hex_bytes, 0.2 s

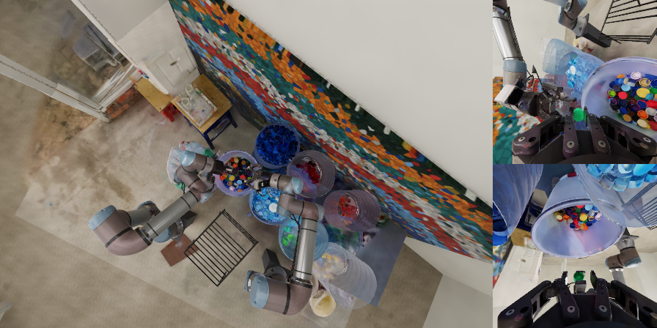R -16 1220 57, -86 47 21, -24 -1 -97, 52. L -45 1219 60, 79 58 -20, -56 82 14, 24. Camera 1569, 0 100 9, 100 0 0

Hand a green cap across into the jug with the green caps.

7FA8008208008008006A5800800800800800800FED
